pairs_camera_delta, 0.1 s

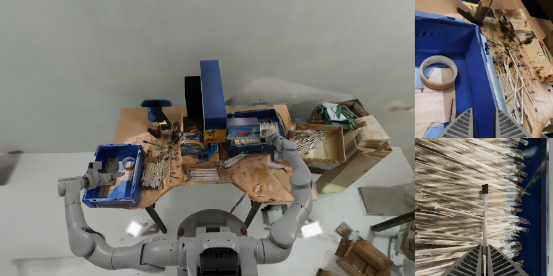R 393 -42 1646, -13 -25 96, -8 -96 -26, 4. L -515 213 1391, 43 -3 90, 90 -5 -43, 25. Camera 1445, 0 -56 -83

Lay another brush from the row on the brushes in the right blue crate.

R: position x=+0 y=-5 z=-2 rotation rx=+0.4 ry=-0.1 rz=+0.4 grip=-3 | L: position x=+0 y=+0 z=+0 grip=+1
